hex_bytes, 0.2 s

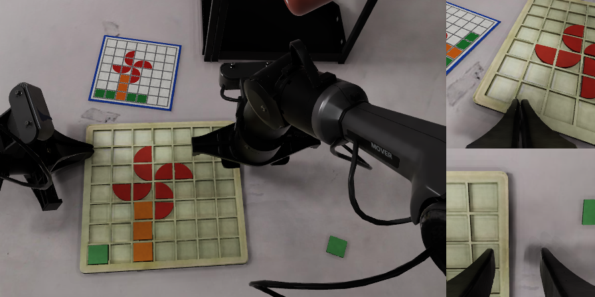R 100 667 331, 0 98 19, 99 -2 10, 38. L -131 687 337, 76 56 33, 40 -1 -92, 0. Camera 702, 9 89 45, 100 -10 0

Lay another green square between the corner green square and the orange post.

89493484C7FD81D8009E080080080080280A804FFF
